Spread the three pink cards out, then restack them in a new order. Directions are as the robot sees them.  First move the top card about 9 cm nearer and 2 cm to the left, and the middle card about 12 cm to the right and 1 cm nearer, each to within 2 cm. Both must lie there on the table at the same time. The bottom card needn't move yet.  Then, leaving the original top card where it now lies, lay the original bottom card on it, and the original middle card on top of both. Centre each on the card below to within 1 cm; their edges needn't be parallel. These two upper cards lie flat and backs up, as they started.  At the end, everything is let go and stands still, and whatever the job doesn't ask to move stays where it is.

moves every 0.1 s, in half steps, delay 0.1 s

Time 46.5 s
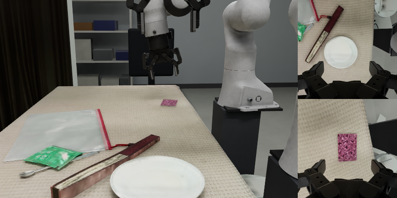C515 R516550510519598500596481481085e593410510 L509504381504600500600496502085e625418384

hold
hold
hold
hold
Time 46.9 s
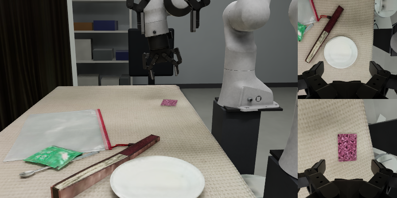C515 R516550510519598500596481481085e593410510 L509504381504600500600496502085e625418384

hold
hold
hold
hold
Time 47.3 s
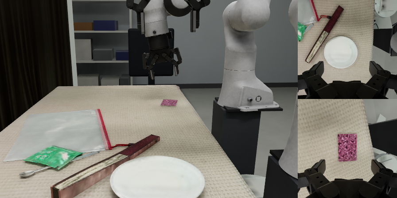C515 R516550510519598500596481481085e593410510 L509504381504600500600496502085e625418384

done
